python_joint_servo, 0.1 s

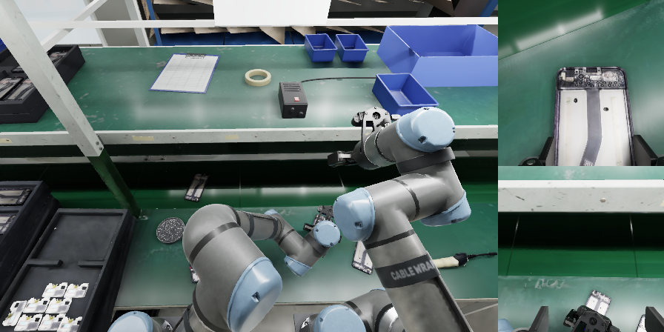R joints -72 -52 -111 -77 82 15, 371 -328 446, 52 3 -85, 1 -100 -2, 88. L joints -142 -128 -103 -12 103 -25, 373 -342 16, 44 -21 -87, -42 -91 1, 74. Camera -99 -36 975, 66 -1 -75, -2 -100 0
right.servo_j([-1.260, -0.912, -1.934, -1.336, 1.440, 0.265])
right.gripper.move(0.088)
left.servo_j([-2.486, -2.226, -1.805, -0.215, 1.792, -0.437])
left.gripper.move(0.074)

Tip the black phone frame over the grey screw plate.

left.servo_j([-2.490, -2.239, -1.799, -0.208, 1.794, -0.433])
left.gripper.move(0.062)
